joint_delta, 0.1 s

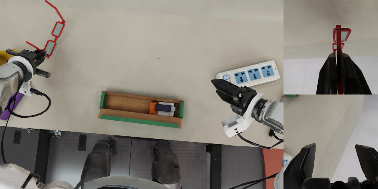R joints -108 -80 131 24 -21 -59 -31, 313 -179 152, 44 74 -51, 19 48 85, 52. L joints -98 88 -122 13 75 -15 16, 356 299 92, 69 -16 -71, 22 98 0, 5. Camera 132 -12 852, 19 3 -98, 14 -99 0

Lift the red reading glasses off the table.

R509474475409474572453499 L443495511565500387624495
